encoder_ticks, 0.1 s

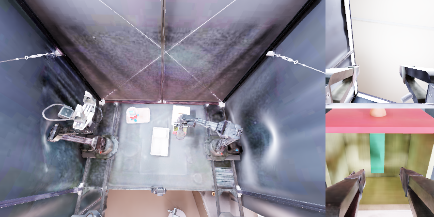R joints -27 3 23 0 63 -111, 166 -155 102, 1 -1 -100, 9 100 -1, 35. L joints 0 -45 20 -16 -52 4, 62 313 752, 25 -22 94, -96 7 27, 64. Camera -202 0 1256, 42 -1 -91, 1 -100 1
1743,2082,2308,2043,2765,780,35,2048,1533,2273,1866,1453,2099,64

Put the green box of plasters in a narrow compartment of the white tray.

1748,2116,2352,2042,2692,791,36,2048,1533,2273,1866,1453,2099,64
